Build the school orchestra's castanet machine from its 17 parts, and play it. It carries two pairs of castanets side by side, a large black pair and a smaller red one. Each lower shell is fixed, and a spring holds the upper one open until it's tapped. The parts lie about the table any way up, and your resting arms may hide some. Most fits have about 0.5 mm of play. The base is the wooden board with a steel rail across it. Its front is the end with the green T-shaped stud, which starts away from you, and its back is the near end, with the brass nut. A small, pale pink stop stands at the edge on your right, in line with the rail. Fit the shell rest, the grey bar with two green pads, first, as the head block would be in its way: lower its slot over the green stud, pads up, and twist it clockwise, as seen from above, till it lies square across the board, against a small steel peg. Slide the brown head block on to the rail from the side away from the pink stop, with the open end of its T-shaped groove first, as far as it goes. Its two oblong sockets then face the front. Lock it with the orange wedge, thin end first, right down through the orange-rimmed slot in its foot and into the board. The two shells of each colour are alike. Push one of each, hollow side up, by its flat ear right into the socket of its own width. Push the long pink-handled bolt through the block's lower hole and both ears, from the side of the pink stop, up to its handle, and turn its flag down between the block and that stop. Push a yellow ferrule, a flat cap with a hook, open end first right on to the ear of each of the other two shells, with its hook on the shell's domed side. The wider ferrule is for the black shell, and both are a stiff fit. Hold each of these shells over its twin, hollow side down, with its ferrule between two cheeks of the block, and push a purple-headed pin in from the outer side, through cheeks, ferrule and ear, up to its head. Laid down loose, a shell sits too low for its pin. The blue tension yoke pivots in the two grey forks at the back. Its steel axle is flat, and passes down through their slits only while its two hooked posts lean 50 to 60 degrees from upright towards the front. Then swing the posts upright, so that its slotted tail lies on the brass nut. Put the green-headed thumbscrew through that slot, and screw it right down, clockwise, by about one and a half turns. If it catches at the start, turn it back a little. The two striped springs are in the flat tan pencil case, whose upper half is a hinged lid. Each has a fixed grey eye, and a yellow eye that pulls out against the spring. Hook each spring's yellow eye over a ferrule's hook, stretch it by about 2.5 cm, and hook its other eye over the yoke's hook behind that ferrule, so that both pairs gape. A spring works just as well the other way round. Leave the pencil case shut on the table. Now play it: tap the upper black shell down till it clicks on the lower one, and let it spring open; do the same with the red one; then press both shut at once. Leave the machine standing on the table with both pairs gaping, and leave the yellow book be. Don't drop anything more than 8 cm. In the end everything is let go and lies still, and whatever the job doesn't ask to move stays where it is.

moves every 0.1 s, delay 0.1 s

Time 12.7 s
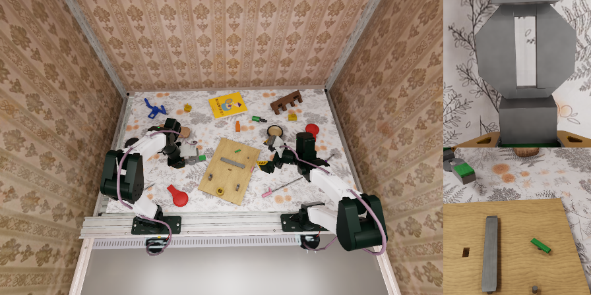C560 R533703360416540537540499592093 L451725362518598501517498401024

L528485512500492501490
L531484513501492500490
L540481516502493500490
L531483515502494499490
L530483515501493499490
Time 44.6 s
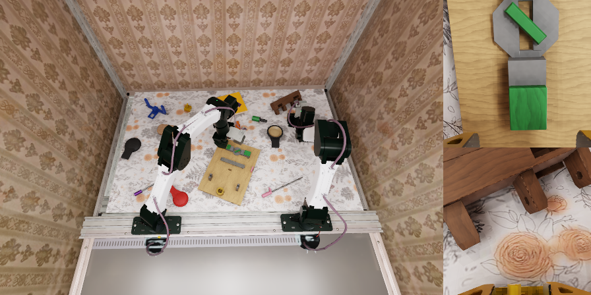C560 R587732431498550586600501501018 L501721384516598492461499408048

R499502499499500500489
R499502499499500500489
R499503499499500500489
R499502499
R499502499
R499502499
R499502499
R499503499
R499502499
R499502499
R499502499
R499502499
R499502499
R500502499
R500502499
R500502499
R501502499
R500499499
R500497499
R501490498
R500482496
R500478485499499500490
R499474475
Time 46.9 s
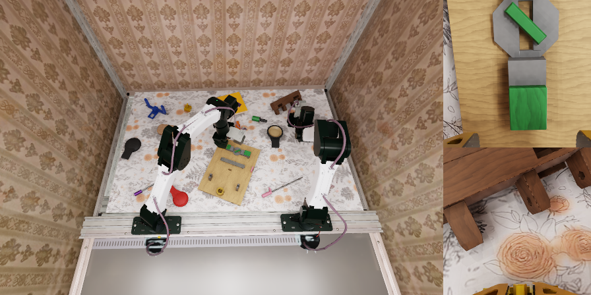C560 R587732431498551586600501501011 L501721384516598492461499408048

R498475462501497500490
R497480454502497500490
R496486457502496500490
R495487462504495499490
R496483469506495499490
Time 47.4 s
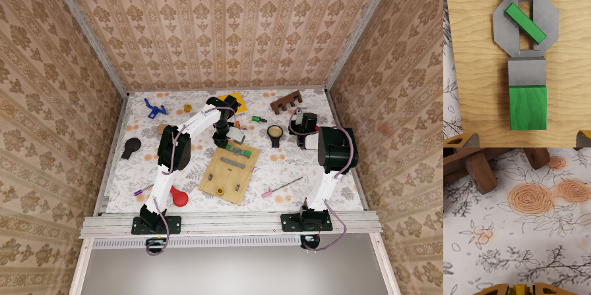C560 R585730416497555583600502502011 L501721384516598492461499408048

R497482473507495499490
R499480483508496498490
R500484488508496498490
R500488491508496498490
R500491491507496498490
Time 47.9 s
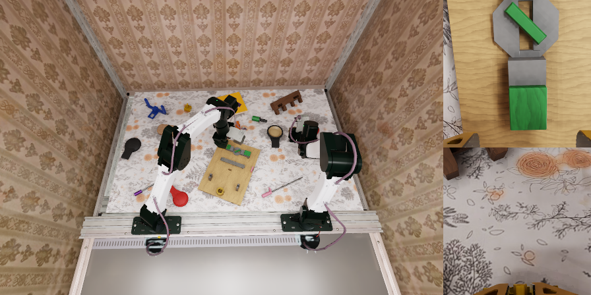C560 R583731407495555584600503504011 L501721384516598492461499408048

R501489493506497498490
R501491496506497499490
R501494497505497499490
R501498497505497499490
R501500496503498499490
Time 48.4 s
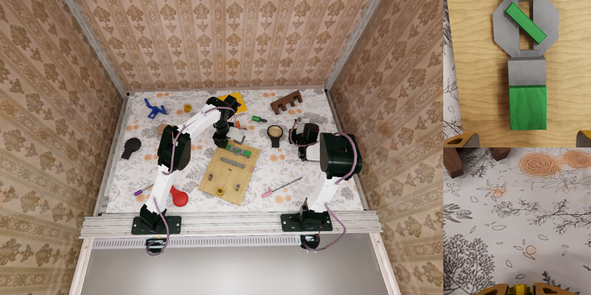C560 R583731406494552585600502505011 L501721384516598492461499408048

R501504495502498499490
R501504495
R501504495
R501503494
R501501494
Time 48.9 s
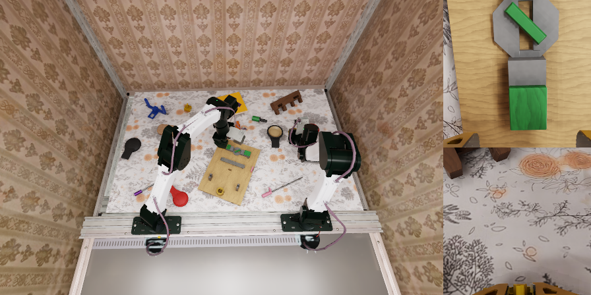C560 R583732407494551586600502505012 L501721384516598492461499408048

R501500494
R501500495
R501501495
R501501494
R501501494
R501500494
R501501494
R501501494
R501501494
R501501494
R501501494
R501501494
R500501497
R498500499500499500490
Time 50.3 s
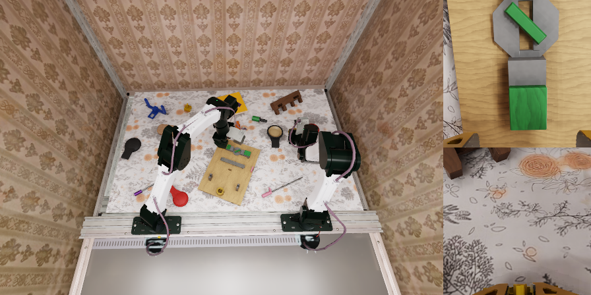C560 R583732407494550586600502505012 L501721384516598492461499408048

R497500500
R498500501500500500526
R499499500500500500526
R500499500500500500520
hold
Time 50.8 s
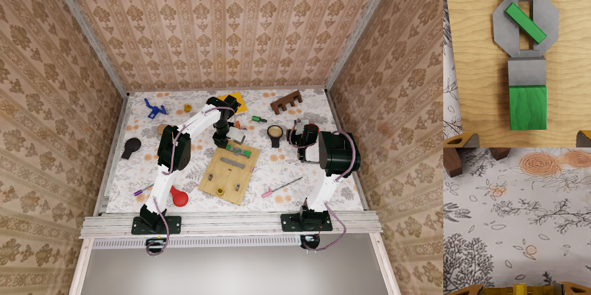C560 R583732407494550586600502505036 L501721384516598492461499408048

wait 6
R501498499
R501497497
R502493489
R502489482
R503483479498498499500
R505479481497495498500
R509481496493489497540
R509487507489483495540
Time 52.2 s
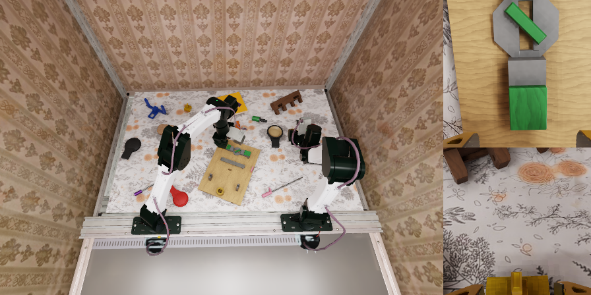C560 R585726403494550586600501507046 L501721384516598492461499408048

R508490522487478495526
R505491528486475496507
R500504515486479498500
R498515511484478500500
R499517510483476502500
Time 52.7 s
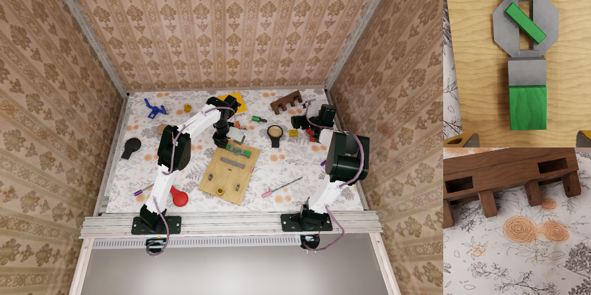C560 R591716417481555581596495526082 L501721384516598492461499408048

R500512512487479502500
R499508513490481503500
R494512509490483503500
R493513512491484504500
R493516508492488504500
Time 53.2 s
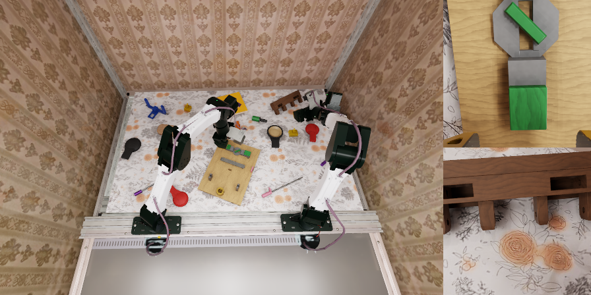C560 R593716428467562571589497545082 L501721384516598492461499408048

R492517503493491504500
R493517500494494503500
R493515500495495503500
R492513501496496502500
R493510501496496502500
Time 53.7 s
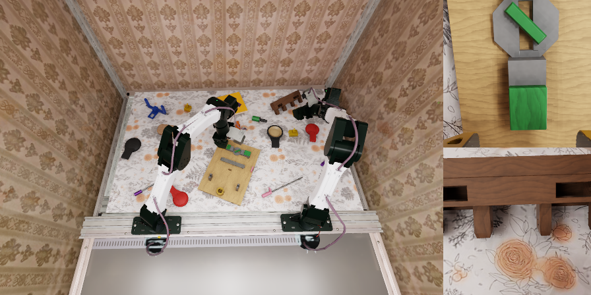C560 R593720432462564567587499550082 L501721384516598492461499408048

R493510501497496502500
R492511501497497502500
R491513501496497502500
R491512501497497502500
R493509500497497502500
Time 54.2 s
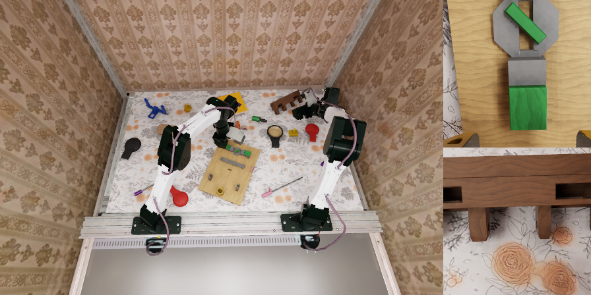C560 R592721434462565566586499551082 L501721384516598492461499408048

R495507498497498501500
R496506498498498501500
R496506498498498501500
R496506498498498501500
R496506498498498501500
R496506498498498501500
R496506498498498502500
R496505498498498502500
R496503498
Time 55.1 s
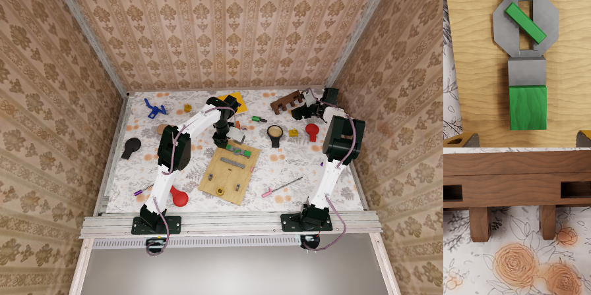C560 R592723434461565565586500551082 L501721384516598492461499408048

R496500498
R496500498
R496500498
R496500498
R496500498
R496500498
R496501497
R496501498
R497501498
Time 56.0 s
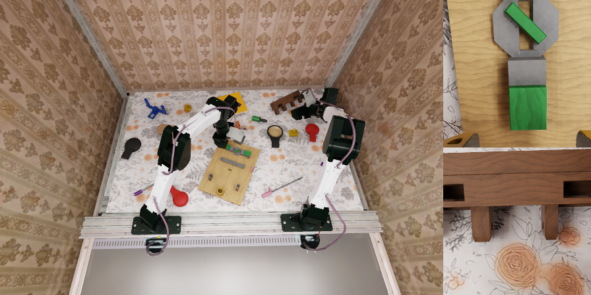C560 R591723434461565565586501552082 L501721384516598492461499408048

R498501499
R499501499
hold
hold
R499501499
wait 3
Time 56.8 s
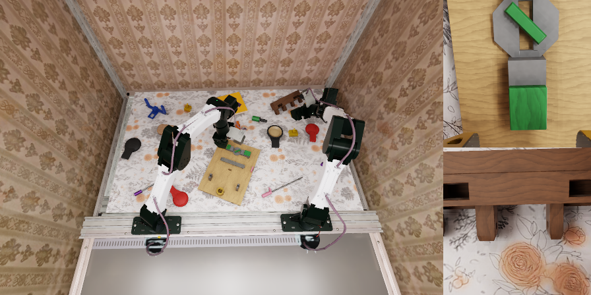C560 R591723434459565564585502552082 L501721384516598492461499408048

hold
R499503503
R497505506
R493512513500501500500
R489517519
R488519524
R491517525501504499500
R497510523503505498500
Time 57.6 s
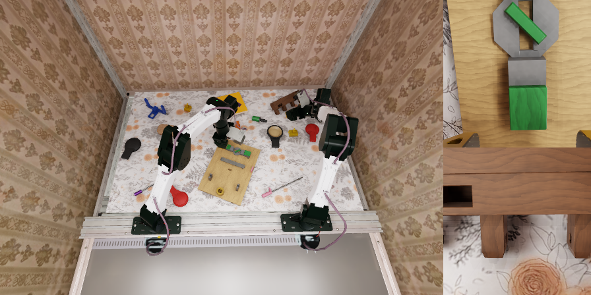C560 R586730438456567560583504555082 L501721384516598492461499408048

R501505521503506498500
R503503520504506498500
R504502519504505498500
R504502514503505498500
R503504512502505498500
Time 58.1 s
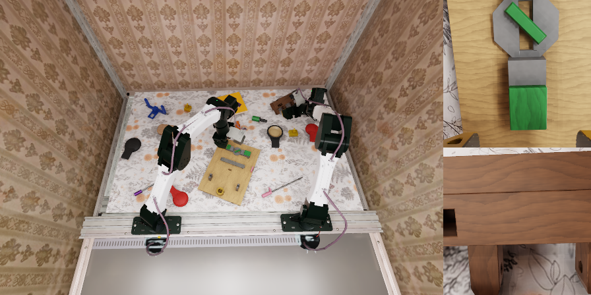C560 R583734443457566562584503555082 L501721384516598492461499408048

R501507511501504499500
R501508510501504499500
R500510510501504499500
R500512508500504499500
R499512507499504499500
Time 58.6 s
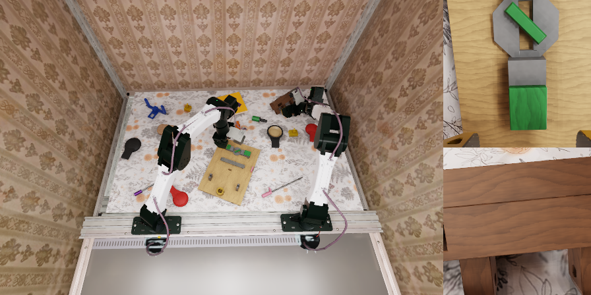C560 R583733446458565563584502554082 L501721384516598492461499408048

R500512505499504499500
R500513503498504499500
R501513502498504500500
R501513502498504500500
R501513501498504500500
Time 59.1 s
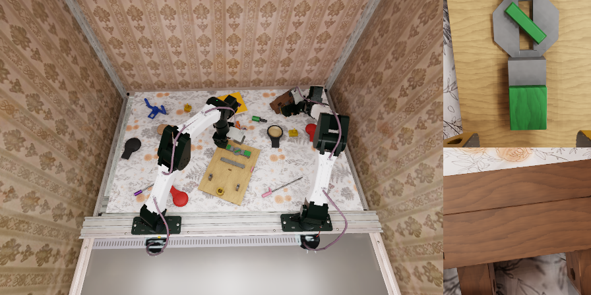C560 R583733448458564564584501554082 L501721384516598492461499408048

R501513500498504500500
R501513500498504500500
R501513500498504500500
R501513500498504500500
R501513500498504500500
R501513500498504500500
R501513499497504499500
R501512498497503500500
R502503498
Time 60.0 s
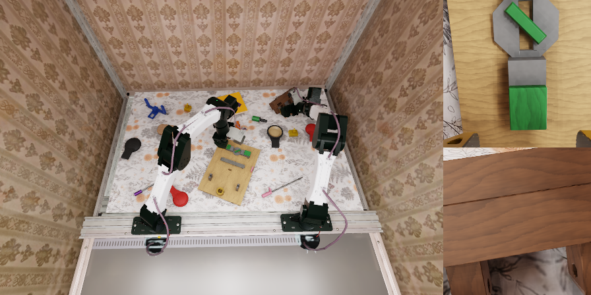C560 R582737448460565564585501552082 L501721384516598492461499408048

R502497499
R502497499
R503497498
R503497498
R503497499
R502497498
R502497499
R503497498
R503497498
R502497498
R502497499
R503497498
R503497498
R502497498
R502497498
R503497498
R503497498
R503497499
R503497498
R502497498
R503497498
R502497498
R502497498
R502497498
R502497498
R502498498
R503497498
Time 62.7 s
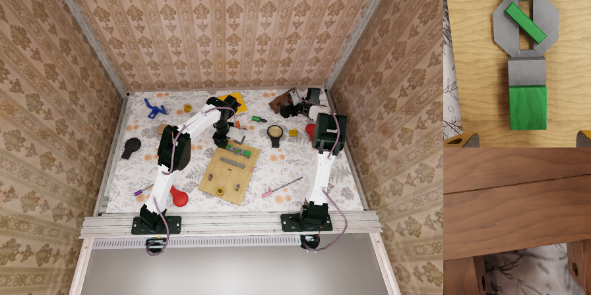C560 R582737448460565564586502552082 L501721384516598492461499408048

R502498498
R502497498
R502497498
R502497498
R502498498
R502498498
R502498498
R502498498499500499460
R502498498499500499460
R502498498499500499460
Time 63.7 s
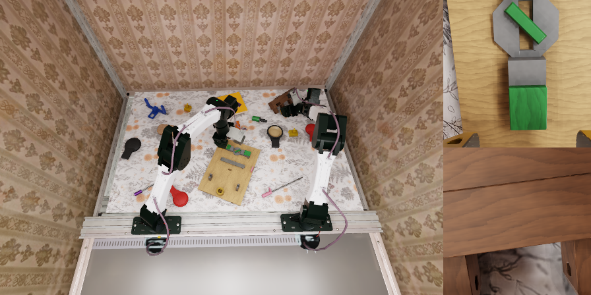C560 R582737448460565565586502551070 L501721384516598492461499408048

R502498498499500499460
R502498498499500499460
R502498498
R502498498
R501498498
R501498498
R500498498
R501498498
R501498498
R501498498
R500498498
R500498498
R501497499
R501497499
R501497499
R500494499
R500491499
R502483498
R504475496500501499490
R513469490501504499490
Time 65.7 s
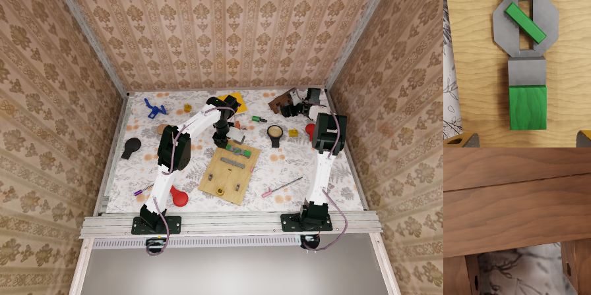C560 R582737448460566564586502551070 L501721384516598492461499408048

R521463484502506500490
R529462479504508500490
R537460479506510500490
R539458482508511500490
R536457483510511500490
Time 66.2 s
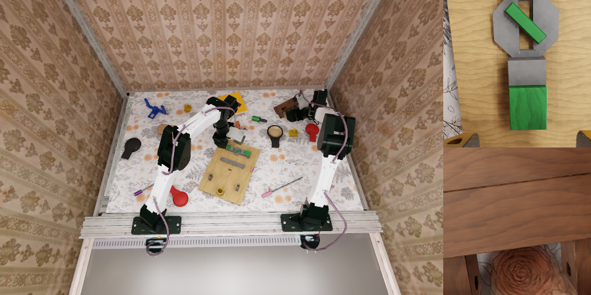C560 R590735436466572560590506543070 L501721384516598492461499408048

R533455484512510500490
R531454485514510499490
R531454486516510498490
R530453487517511497490
R530453487517511497490
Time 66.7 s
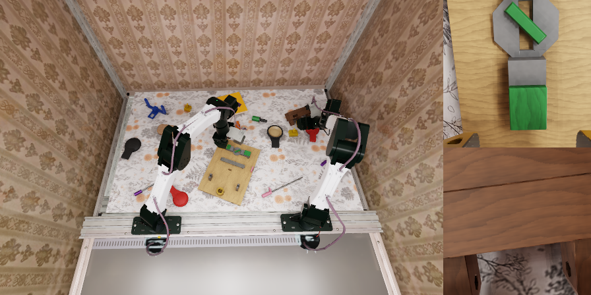C560 R601734419475576560595508530070 L501721384516598492461499408048

R529453487518511497490
R528457485517511497490
R527460484517511496490
R525462483517511496490
R524463483517511495490
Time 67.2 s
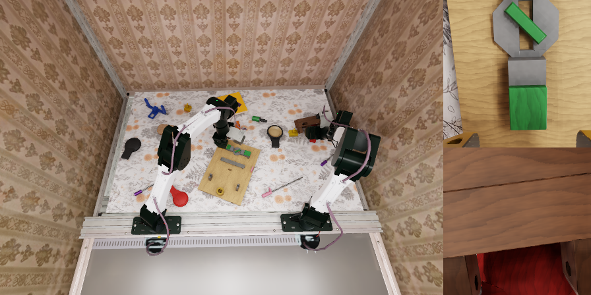C560 R609732403485576563599507515070 L501721384516598492461499408048

R523463483517511495490
R522466482517511494490
R520469480516511494490
R519473478515511494490
R517477477514511495490
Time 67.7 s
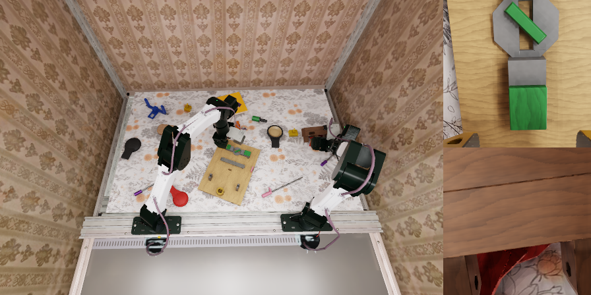C560 R613730387495574567600505501070 L501721384516598492461499408048

R516481475513512495490
R514484474512512495490
R512488474511512495490
R511490477511511495490
R511491480510510495490
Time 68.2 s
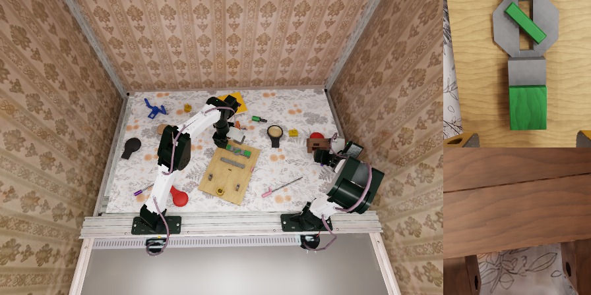C560 R615732370506572569599504487070 L501721384516598492461499408048

R511490490509508496490
R509495493508506496490
R508498496507505496490
R509495500509504495490
R512489506511504494490
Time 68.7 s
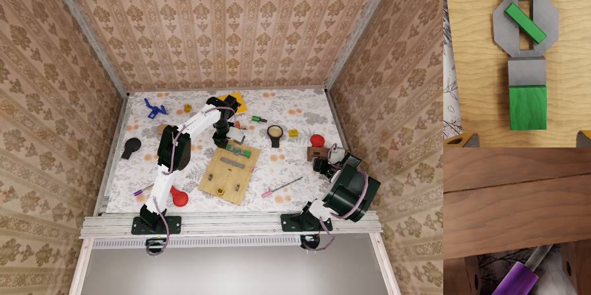C560 R614736361511572568598504480070 L501721384516598492461499408048

R512491507510503495490
R512493508509503496490
R512495509508503497490
R510496508507502497490
R509498507506502498490
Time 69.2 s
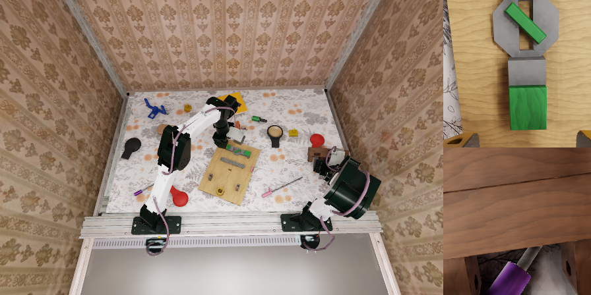C560 R615737361514569571598502479070 L501721384516598492461499408048

R507499505505502498490
R506499504504502499490
R505499503504502499490
R505499503503502499490
R505499502503502499490
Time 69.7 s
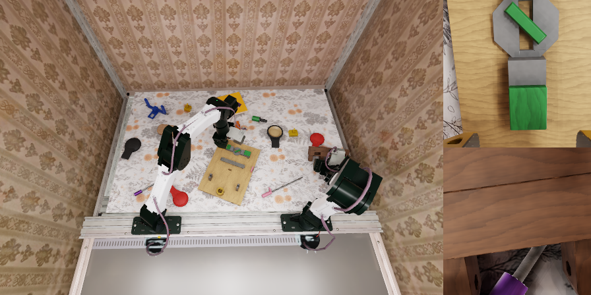C560 R616738363515567573598502478070 L501721384516598492461499408048

R505499502502501499490
R505499502502501499490
R505499502
R505499502502501499490
R505499502502501499490
R504499501
R503499501
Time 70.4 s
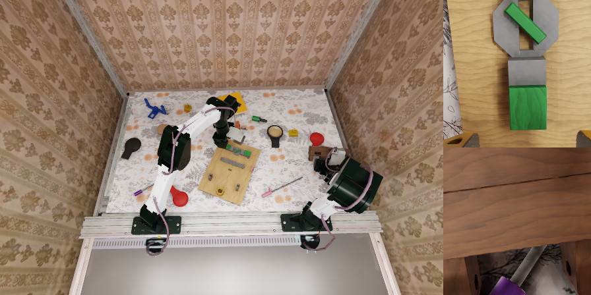C560 R616738363515566574598502478070 L501721384516598492461499408048

R502499500
hold
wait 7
R501499500501501499523
R501499500501501499523
R501499501501501500520
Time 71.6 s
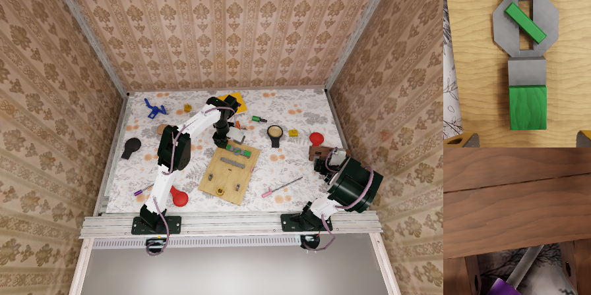C560 R617737363516565574597502477082 L501721384516598492461499408048

R498500501
R498500502
R498500502
R497500502
R497499502
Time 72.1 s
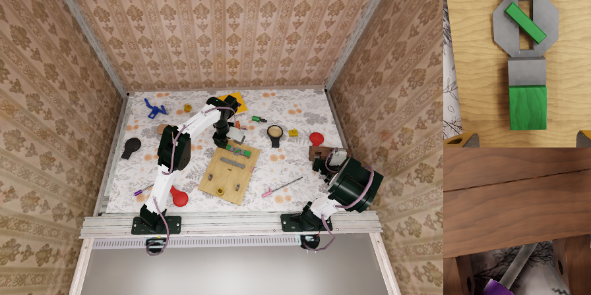C560 R618737363517565574597502476092 L501721384516598492461499408048

R497499502
R497500501
R497500501
R497499502
R497500501
R497500501
R497500501
R497499502
R497499501
R498499501
R497500501
R497498500
R497497498
R495492492
R493487485
R491479479499499501500
R489474479500498503500
R487477484500500508462
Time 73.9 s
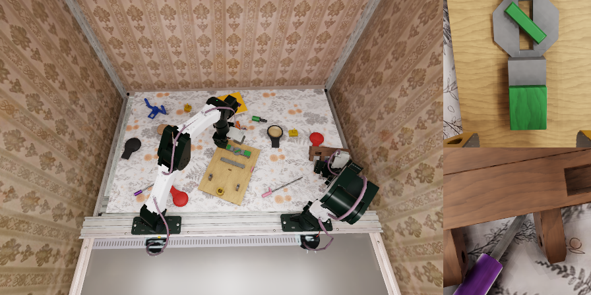C560 R618733357521565573596501472092 L501721384516598492461499408048

R484485488499502515462
R485489496499505520481
R491485502502509522500
R496480507504512522500
R498478508505513522500
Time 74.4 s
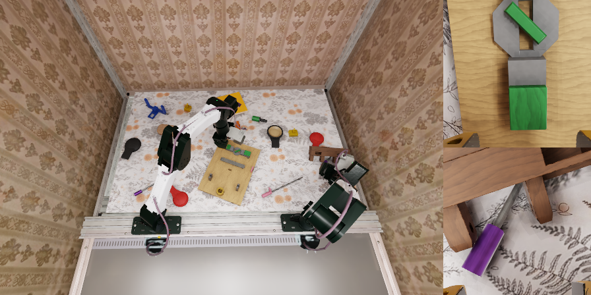C560 R616730352518571569591514462055 L501721384516598492461499408048

R499477509505515522500
R499477509505515522500
R498478508505516522500
R498479508504516522500
R498480507503517523500
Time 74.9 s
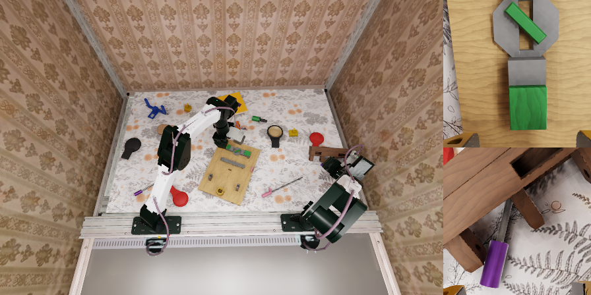C560 R617726353515573566576535445055 L501721384516598492461499408048

R498479508503517522500
R498480507503517522500
R498481506502517522500
R498482506502518522500
R498481506501518521500
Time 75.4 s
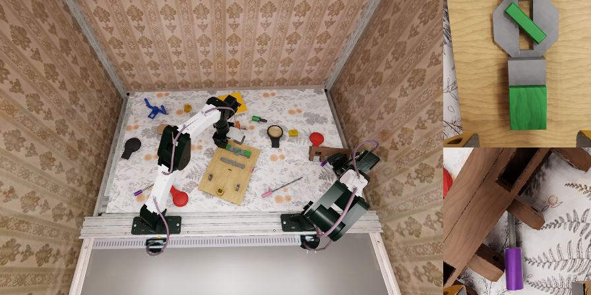C560 R618722354511576564550551430055 L501721384516598492461499408048

R498481506501518521500
R498481506501519521500
R498481505501519520500
R498482504500519520500
R498482504500518519500
